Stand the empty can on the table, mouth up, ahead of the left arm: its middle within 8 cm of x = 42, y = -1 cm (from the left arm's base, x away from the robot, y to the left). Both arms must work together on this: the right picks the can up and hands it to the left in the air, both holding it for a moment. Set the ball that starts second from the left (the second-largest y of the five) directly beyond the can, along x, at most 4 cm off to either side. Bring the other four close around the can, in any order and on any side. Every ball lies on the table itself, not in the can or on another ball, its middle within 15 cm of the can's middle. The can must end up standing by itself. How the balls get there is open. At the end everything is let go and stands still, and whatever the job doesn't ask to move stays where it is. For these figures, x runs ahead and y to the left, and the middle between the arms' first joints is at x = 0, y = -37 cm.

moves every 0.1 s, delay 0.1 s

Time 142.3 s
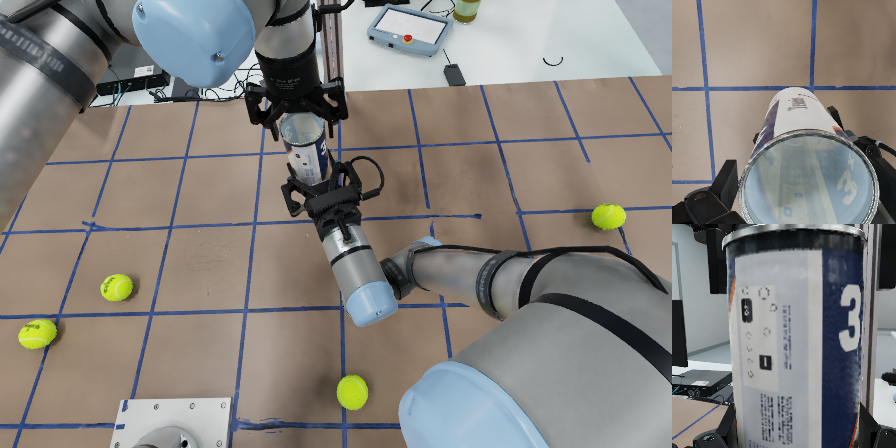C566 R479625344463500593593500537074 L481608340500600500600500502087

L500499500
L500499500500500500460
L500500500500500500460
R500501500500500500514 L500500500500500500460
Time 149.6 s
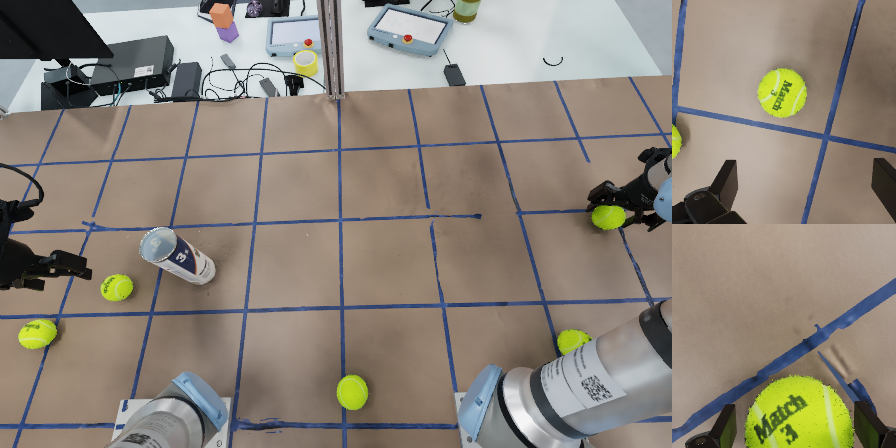C566 R664693336500600501584500446065 L352652287500600500597500525088

R500503498499500501460 L404541456500485499500
R500502498499500501460 L406544457500486500500
R500502498499500501460 L408548458500487500500
R500502498 L421552463500490500500
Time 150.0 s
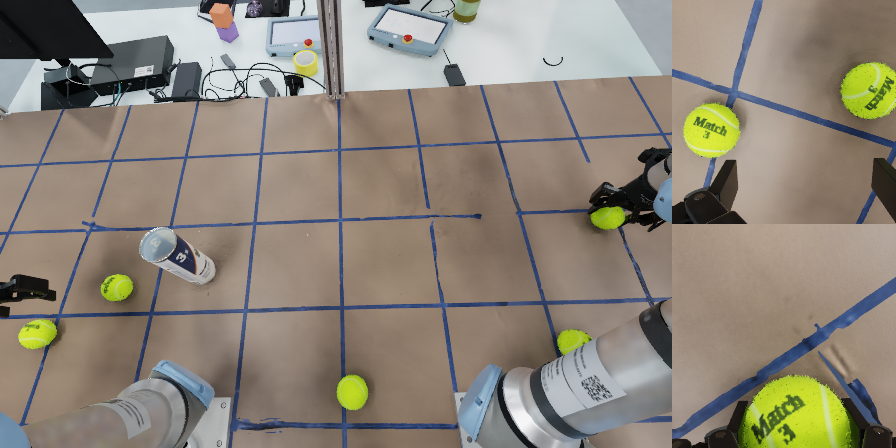C566 R664693336500600500584500446064 L329662277500600500593500537088

R500502498 L433556468500493500500
R499502498 L453549477500495500500
R499502498 L470543485
R500502498 L483530491
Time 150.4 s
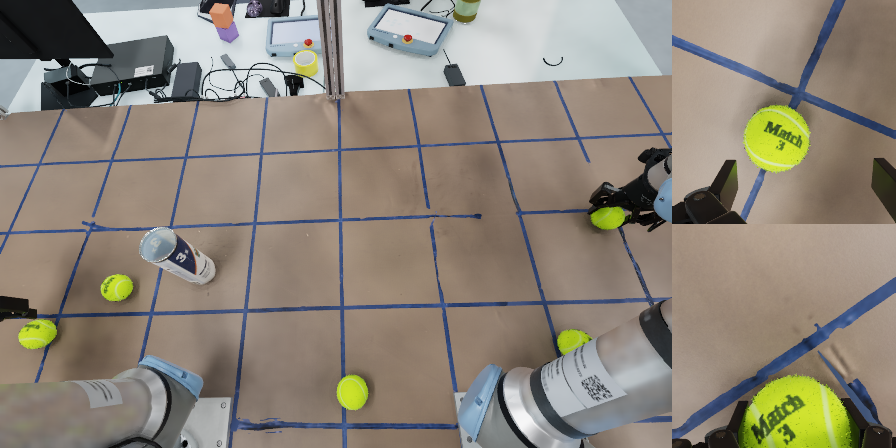C566 R664693336500600500584500446064 L314674270500600500591500542088

R500502498 L492519495
R500502498 L496511497
R500502498 L499506499
R500502498 L500504499
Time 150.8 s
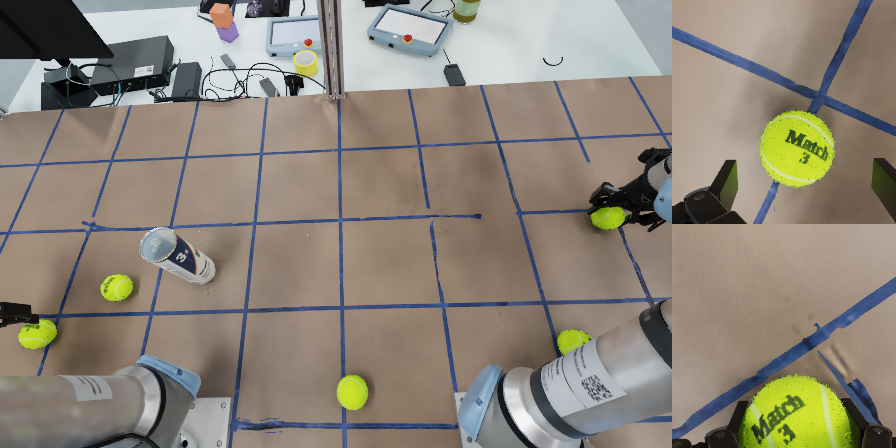C566 R664693336500600500584500446064 L311678269500600500590500543088

R500502498 L501503499
R500502498 L501502499
R500502498
R500502498
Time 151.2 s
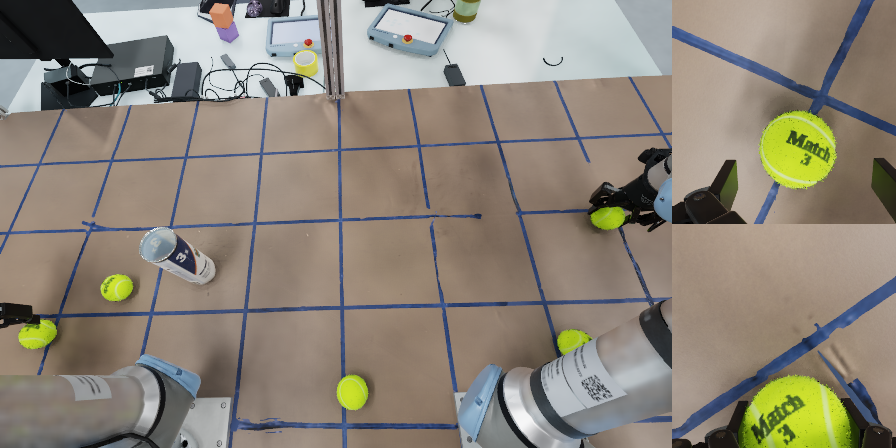C566 R664693336500600500584500446064 L311678269500600500590500543088

R500502498
R499502498
R499502498
R500493498 L500502500
R500484498 L500504499
R490461498 L500511498
R482439498 L499516498
R457434498 L499521498
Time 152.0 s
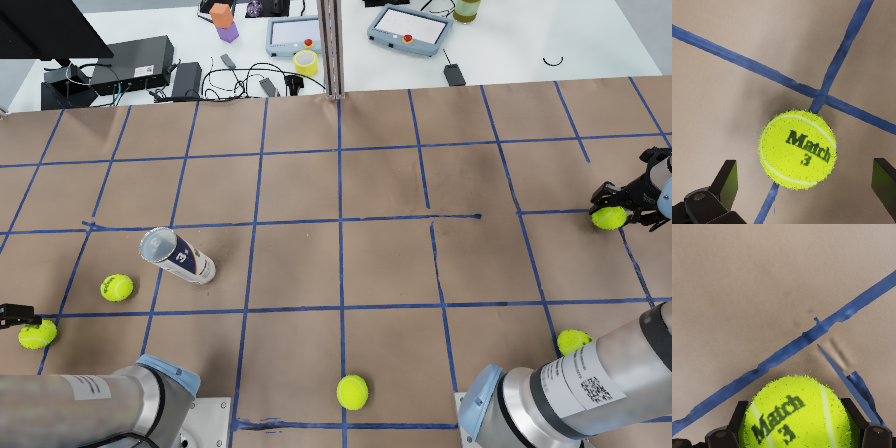C566 R662688335499600500584500446064 L312680269500600500590500543088

R433436497 L499524498
R411452495 L500526498
R396467493 L500527499
R388480492 L500527499
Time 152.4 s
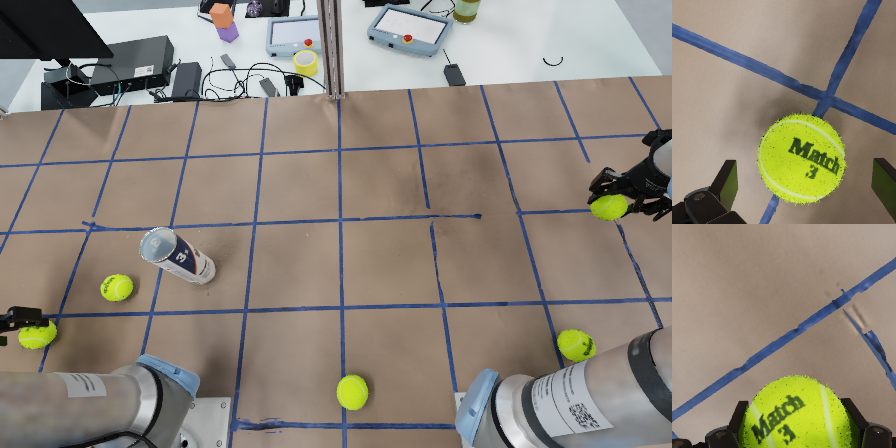C566 R646674335499600500584500446064 L311686268500600500590500543088

R384488491 L500527500
R382493491 L500522500
R381496491 L500518500
R380497491 L500511500500500500460
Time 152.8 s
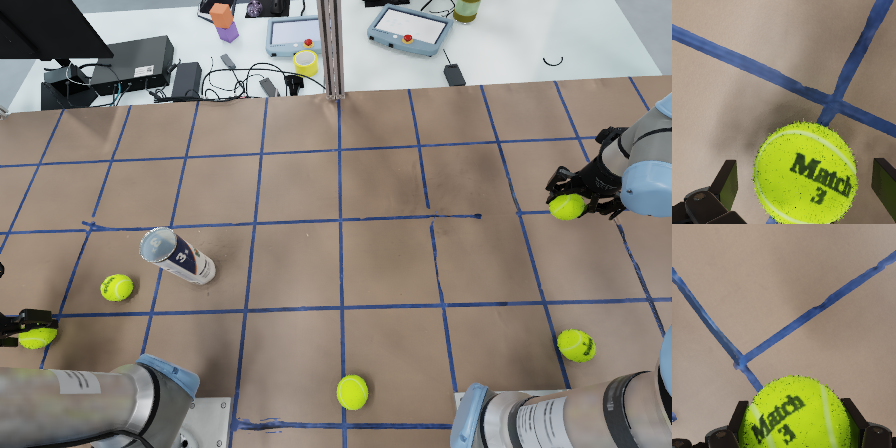C566 R618671334499600500584500446064 L311692268500600500590500543088

R380498491 L500506500500500500460
R380498491 L500503500500500500460
R380498491
R380498491 L500500500500500500460
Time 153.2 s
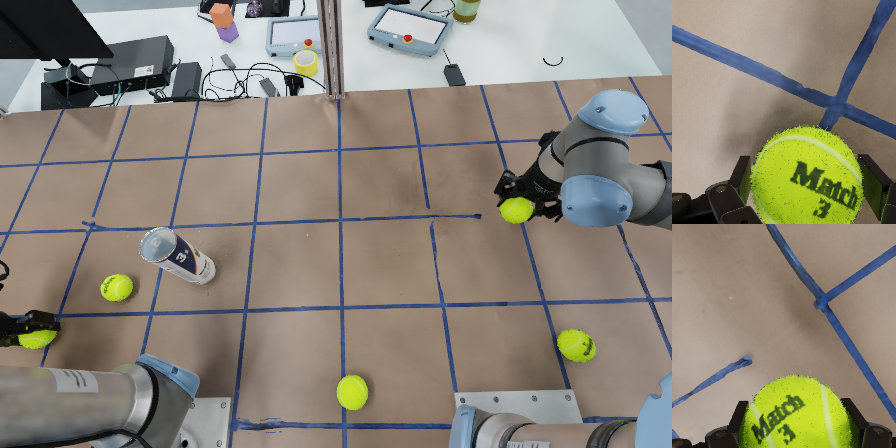C566 R589671332499600500584500446064 L311693268500600500590500543065

R380498491 L500500500500500500460
R381498491 L500500500500500500460
R381498491 L500500500500500500460
R381498492
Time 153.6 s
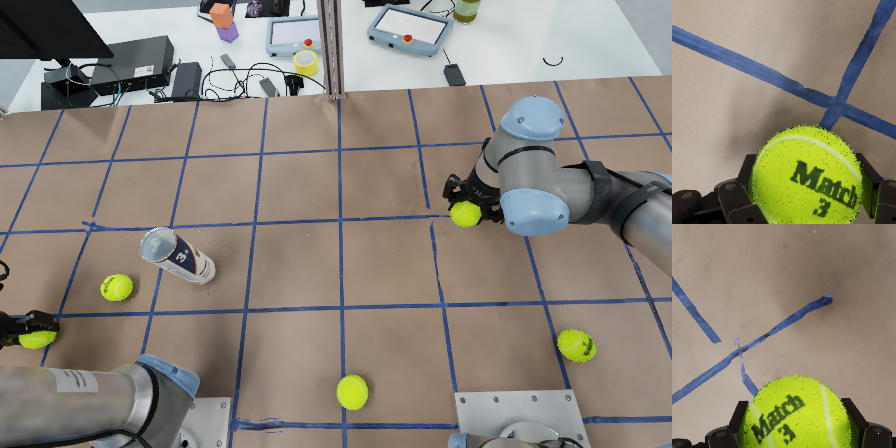C566 R560671330500600500584500446064 L311693268500600500590500543064

R380498492500499500490
R380498492
R379499491
R379499491
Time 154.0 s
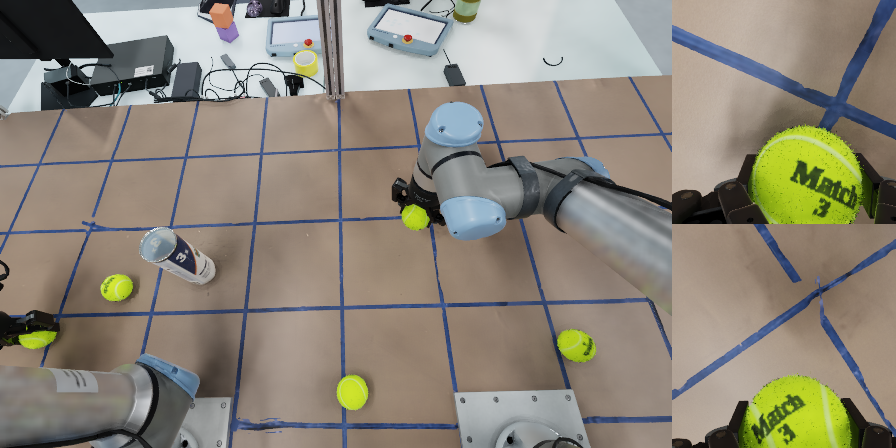C566 R532670329499600500584500446064 L311693268500600500590500543064

R379499491
R379499491
R379499491
R379499491
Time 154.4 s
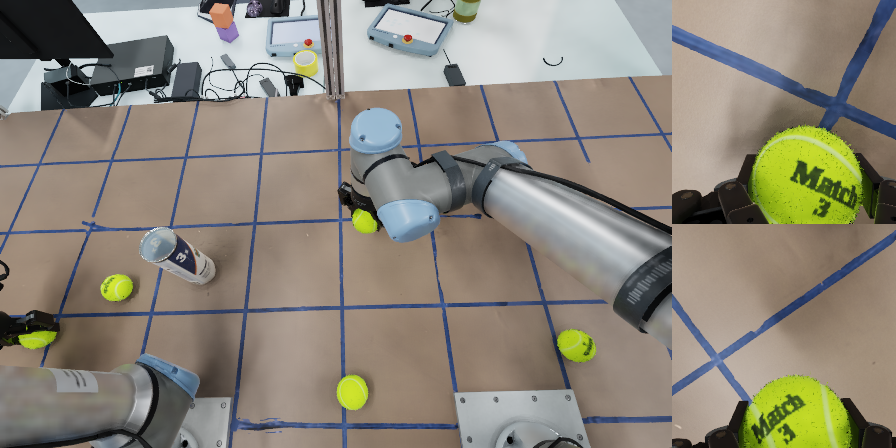C566 R503670327499600500584500446064 L311693268500600500590500543064

R379499491
R380499491
R380499491
R380500491
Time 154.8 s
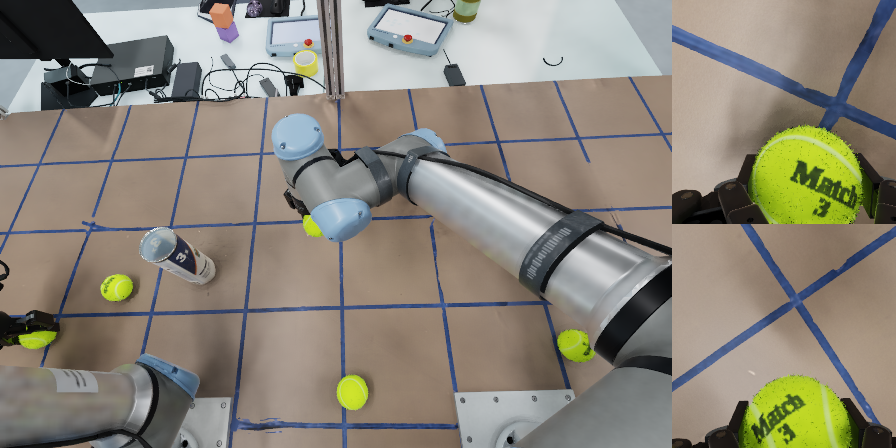C566 R474670326500600500584500446064 L311693268500600500590500543064

R379501491
R381508491
R382516491
R398532492
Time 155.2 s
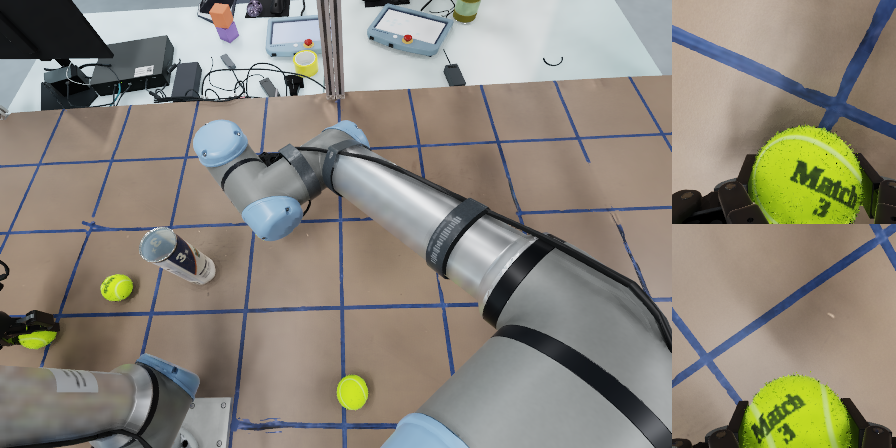C566 R445671325500600500584500446064 L311693268500600500590500543064

R414547492
R440555494
R462558496
R479549498
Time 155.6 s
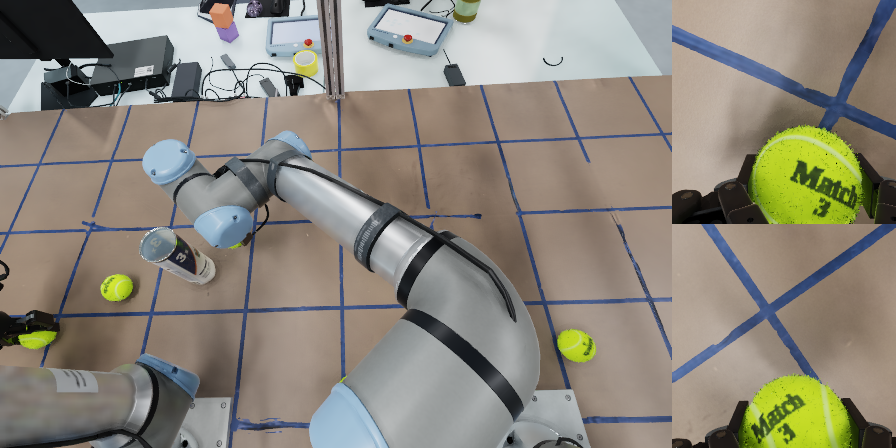C566 R426682323500600500584500446064 L311693268500600500590500543064

R489539499
R495526499
R498515499
R499509499
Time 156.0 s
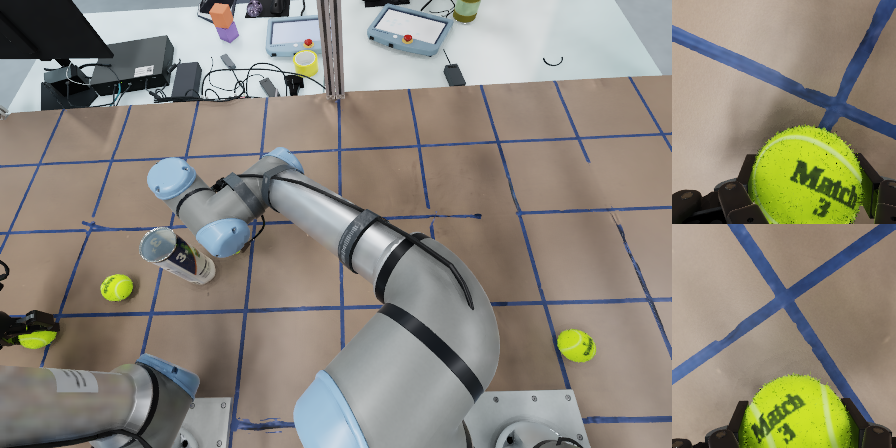C566 R423690323499600500584500446064 L311693268500600500590500543064

R500505499
R500503499
R500502499
hold
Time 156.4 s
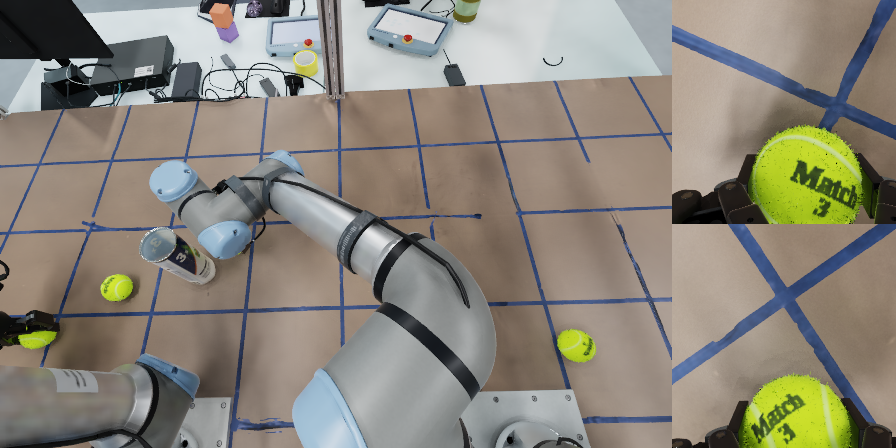C566 R423691323500600500584500446064 L311693268500600500590500543064

hold
hold
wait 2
R500499500500499500524 L500493500
R500499500500499500524 L500487500
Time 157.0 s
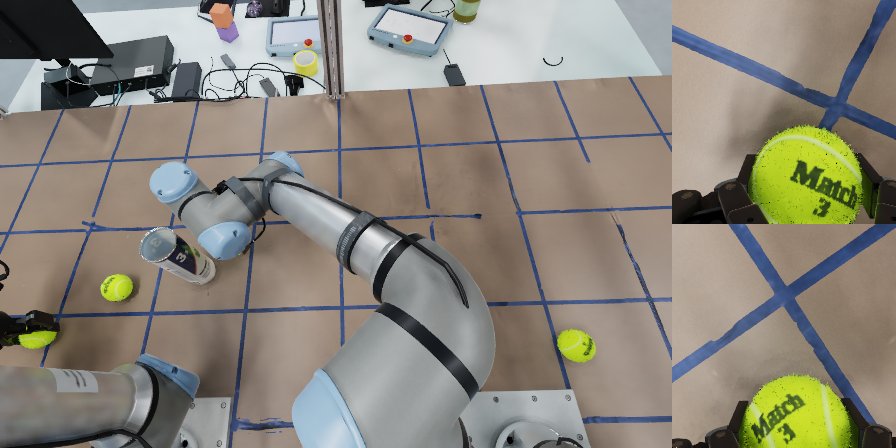C566 R423692323500600500584500446064 L311693268500600500590500543064

R500490500500499500524 L503469502
R500482500500500500524 L504452504
R504458500500500500524 L516443514
R508435499501500500509 L528440523500498500490
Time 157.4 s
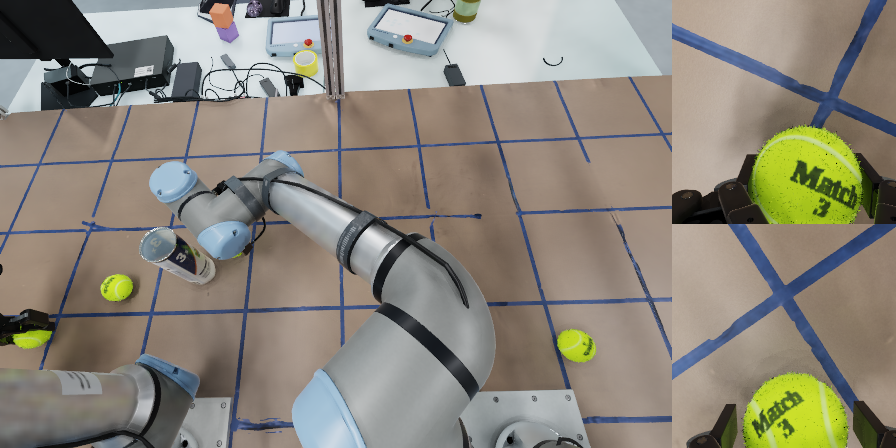C566 R424690322500600499585499447088 L312686269500600500590500543064

R532432492500501500500 L542448533500495500490
R556435486500502500500 L553457541500493500490
R580451480498504501500 L560469546500491500490
R595467475497506501500 L565478549500490501490
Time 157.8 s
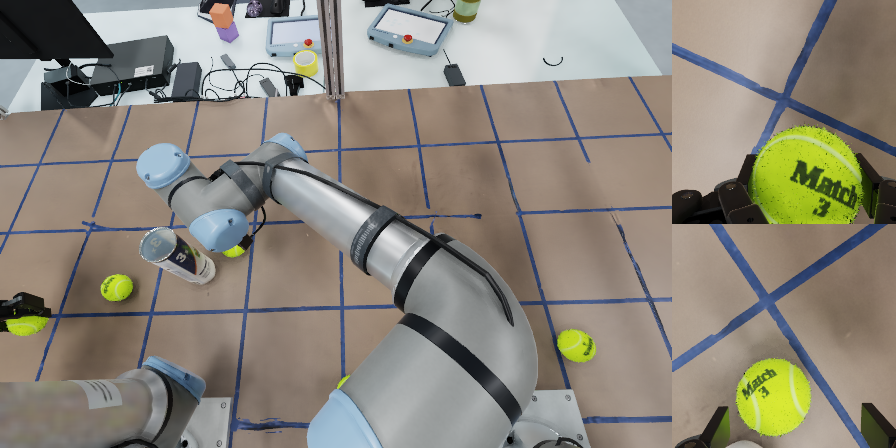C566 R432675320501600499585499447087 L323674277501600500588499547064

R604480472496508502500 L567485551500489501490
R608489470495510502500 L568490552500489501490
R611494469495511502500 L570494552500488500490
R611496469495511502500 L570496552500488500490
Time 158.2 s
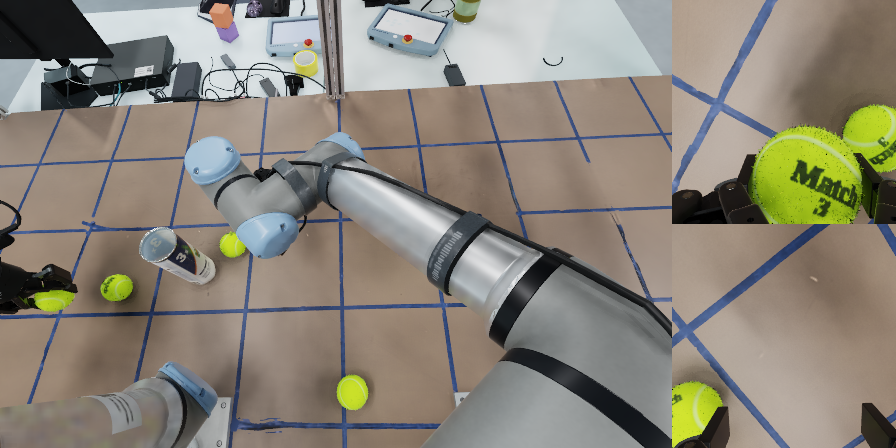C566 R457670313499600495581498441087 L339671289500600500584500555064

R612498468495511502500 L570497552500488500490
R612498468495511502500 L569498553500488500490
R612499468494511502500 L570503553500489500490
R611499468494511502500 L569506552500489500490
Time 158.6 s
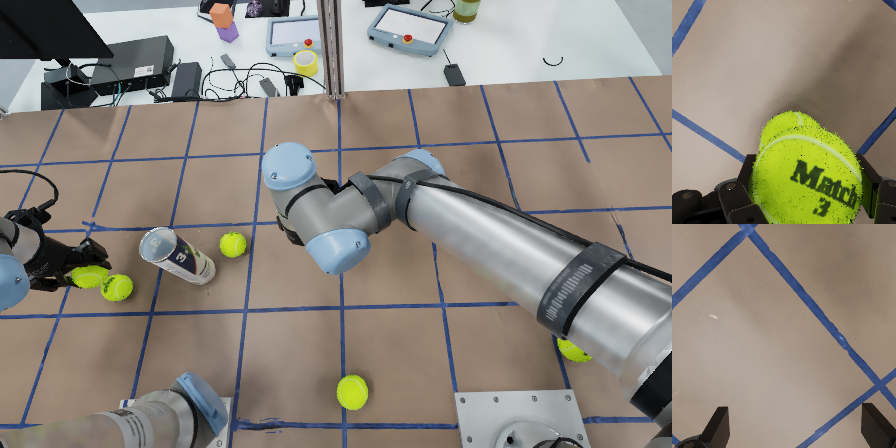C566 R484670306497600491575496434087 L356671301501600500578500563064

R611499468494511502500 L567517551500490500490
R611499468494511502500 L564525549500491501490
R611499468494512501500 L551538539500494501490
R611500467494512501500 L540548531500496501490
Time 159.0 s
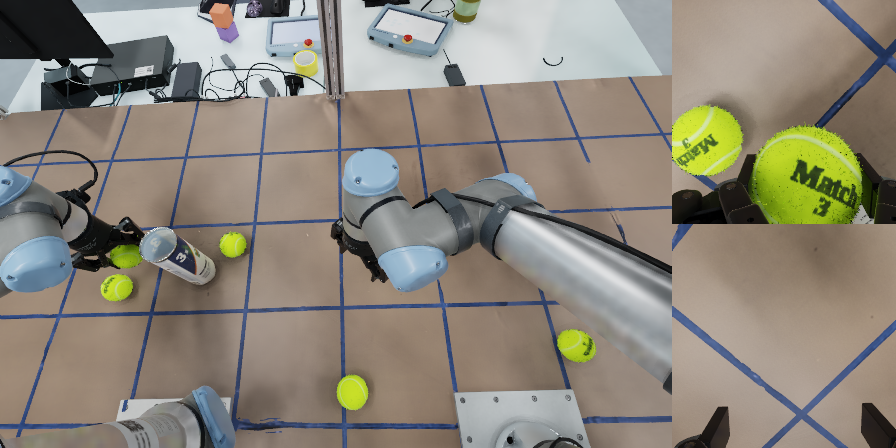C566 R511670298495599486569493428087 L372676313500600500573500569064

R611500467494512501500 L525549520
R610500467495511502500 L515549511
R610500467495511502500 L508539505
R610500467495511502500 L504530502
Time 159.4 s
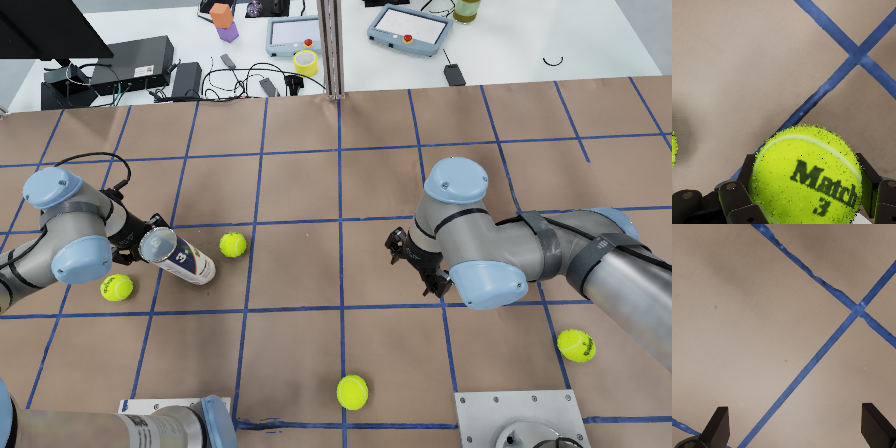C566 R538670290493598482562490422087 L378687318500600500571500570064

R610500467494511502500 L502519501
R610500467494511501500 L501511500
R610500467494511501500 L501506500
R610500467494511501500 L501503500
